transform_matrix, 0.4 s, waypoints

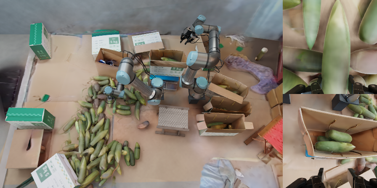R 434 -64 470, -11 40 -91, 7 92 39, 50. L 51 709 81, 36 10 -93, -9 99 8, 49. Camera -949 364 2039, 45 0 -89, 0 -100 0
right matrix: -0.991 0.069 -0.111 0.434 0.019 0.918 0.396 -0.064 0.130 0.390 -0.912 0.470; gripper: 0.050
left matrix: -0.930 -0.086 0.358 0.051 -0.052 0.993 0.105 0.709 -0.365 0.079 -0.928 0.081; gripper: 0.049

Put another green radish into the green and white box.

right matrix: -0.991 0.078 -0.109 0.434 0.028 0.917 0.398 -0.064 0.131 0.392 -0.911 0.469
left matrix: -0.932 -0.084 0.351 0.045 -0.052 0.994 0.099 0.706 -0.357 0.074 -0.931 0.113; gripper: 0.009
